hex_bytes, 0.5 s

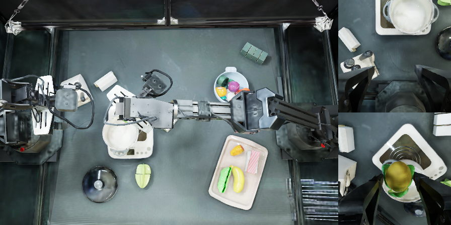R -113 832 198, -10 97 20, 72 21 -66, 43. L -288 785 186, 35 94 2, 2 1 -100, 61. Camera 994, 0 97 23, 100 0 0

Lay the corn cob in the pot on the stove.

5B482982B70E51DB5FFFF800800800800800800000
